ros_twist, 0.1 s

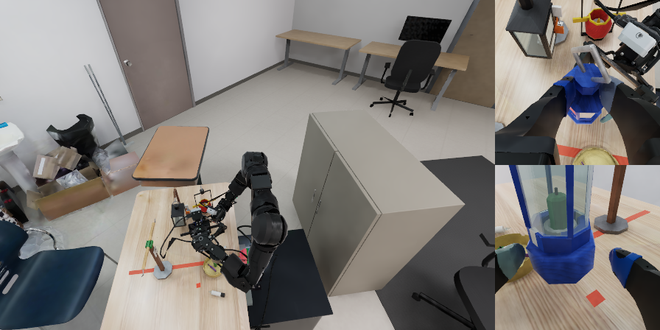R 259 -98 92, 59 81 -6, 81 -59 -1, 83. L 264 -85 213, 14 -83 -53, -99 -17 0, 22. Camera 123 560 1116, -10 -74 -66, -99 13 0

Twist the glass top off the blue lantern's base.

right_twist: {linear: {x: 0.012, y: 0.009, z: -0.001}, angular: {x: 0.06, y: -0.01, z: -0.01}}
right_gripper: {position: 0.047}
left_twist: {linear: {x: 0.000, y: 0.000, z: 0.000}, angular: {x: 0.00, y: 0.00, z: 0.00}}
left_gripper: {position: 0.009}
